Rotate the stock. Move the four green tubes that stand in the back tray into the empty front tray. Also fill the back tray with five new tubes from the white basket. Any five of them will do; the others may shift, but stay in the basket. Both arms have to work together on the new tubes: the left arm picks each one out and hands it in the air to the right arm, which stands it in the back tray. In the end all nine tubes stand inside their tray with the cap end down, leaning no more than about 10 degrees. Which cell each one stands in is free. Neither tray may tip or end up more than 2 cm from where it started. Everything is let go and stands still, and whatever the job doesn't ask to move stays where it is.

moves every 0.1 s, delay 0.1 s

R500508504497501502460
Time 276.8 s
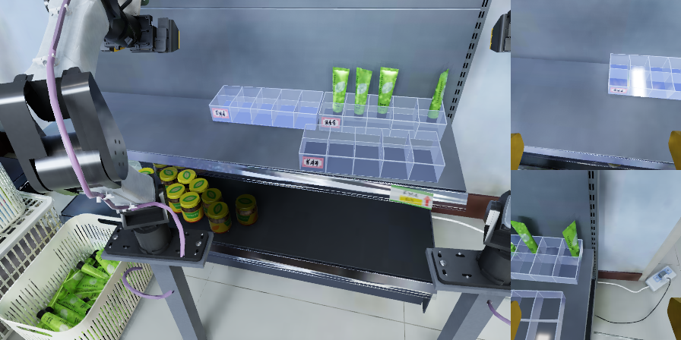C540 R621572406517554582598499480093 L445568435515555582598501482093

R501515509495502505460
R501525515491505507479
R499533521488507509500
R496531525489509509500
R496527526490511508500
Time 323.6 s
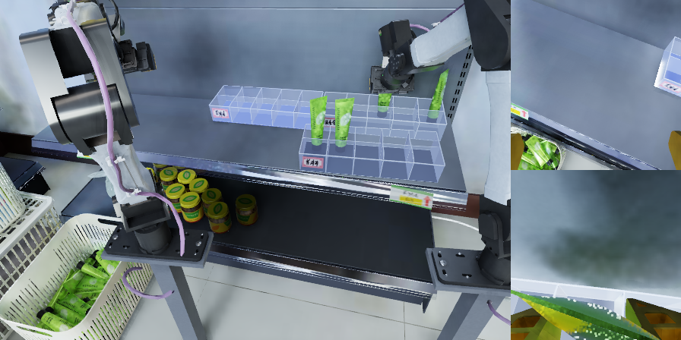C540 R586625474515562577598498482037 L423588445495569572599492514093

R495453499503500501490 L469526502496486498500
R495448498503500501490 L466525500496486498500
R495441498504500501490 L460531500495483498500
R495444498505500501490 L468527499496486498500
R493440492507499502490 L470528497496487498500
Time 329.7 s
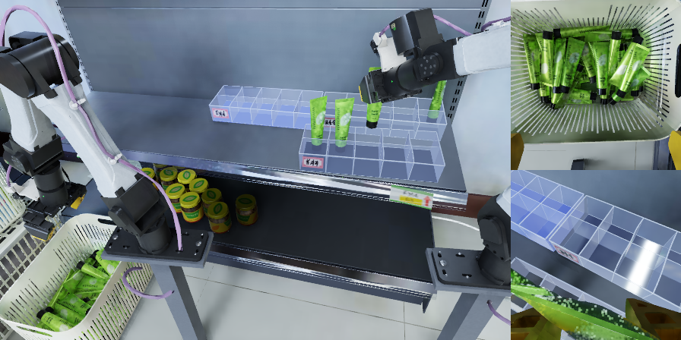C540 R565607434483560578597499522037 L370663400473596509528499596093

hold
hold
hold
hold
hold
hold
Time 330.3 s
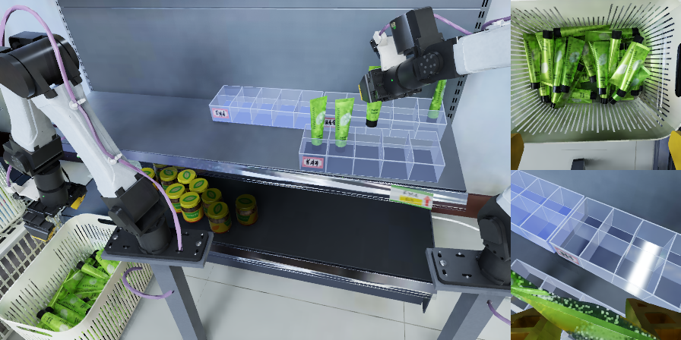C540 R565606434483560578597499522037 L370663400473596508528499596093

hold
R499517499
R499529499
R498539498
R498542497
R498539498
R499531500
R500528500
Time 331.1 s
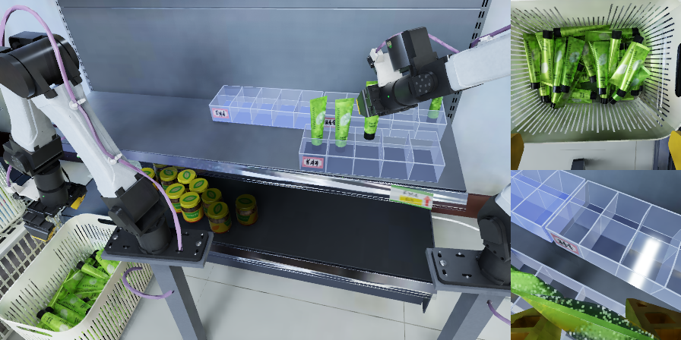C540 R564615434482560578597499523037 L370663400473596508528499596093

R501526499
R501525498
R501523498
R501524498
R502524497
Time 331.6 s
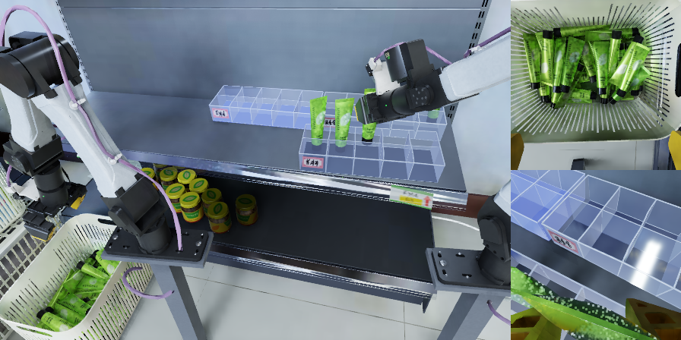C540 R564620434482559579597499523037 L370663400473596508528499596093

R502525496
R502522495
R502520495
R502517495
R502517495
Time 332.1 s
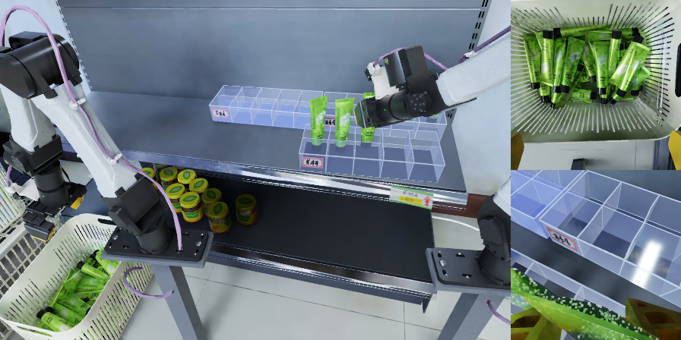C540 R563622435481558579597499523037 L370663400473596508528499596093

R503518494
R503518494497501499490
R502515495
R501508497
hold
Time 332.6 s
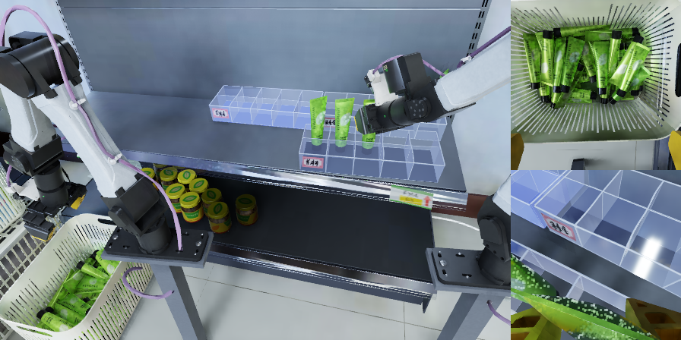C540 R564626433482560578597499523037 L370663400473596508528499596093

hold
R502500500
hold
hold
R501500500500500500514 L499503503500501500460
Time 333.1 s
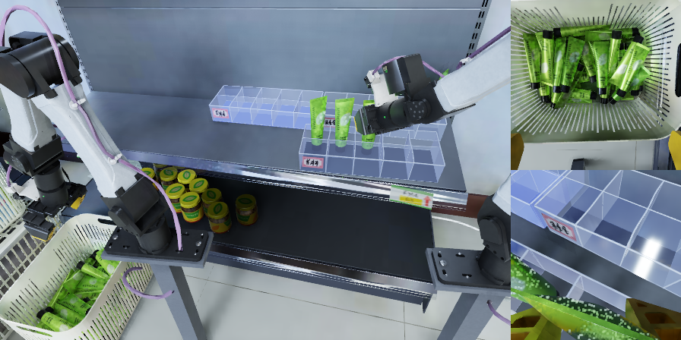C540 R564626433482560578597499523037 L370663400473596508528499596093

R501500500500500500514 L498506504500502499460
R501493500502500501513 L497511507500504498462
R501485499504500502500 L496517510500505497483
R502478495505500502500 L495522513500507496491
R503471492506500503500 L494524516500508496500
